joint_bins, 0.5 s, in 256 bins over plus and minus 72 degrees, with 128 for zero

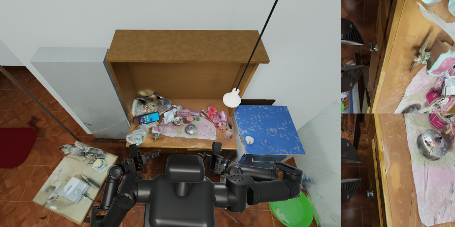R joints -45 -82 90 -150 -105 -8 -51, 308 -155 10, 50 29 -82, -1 -94 -34, 29. L joints 33 28 25 -138 101 63 32, 308 175 1, 49 -50 -71, 0 -81 58, 37. Camera -128 31 1230, 54 3 -84, 3 -100 -2

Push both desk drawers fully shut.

done
